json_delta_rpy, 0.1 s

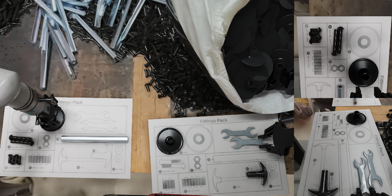R 261 -276 28, -4 55 -83, 100 6 0, 20. L 318 298 55, 0 -13 -99, 100 0 0, 32. Camera 134 45 1034, 24 0 -97, 2 -100 0

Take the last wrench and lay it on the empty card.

{"right": {"rotation": {"roll": -0.1, "pitch": 0.1, "yaw": 0.2}, "grip": 0.53}, "left": {"position": {"x": 0.4, "y": 5.9, "z": -2.5}, "grip": 0.53}}
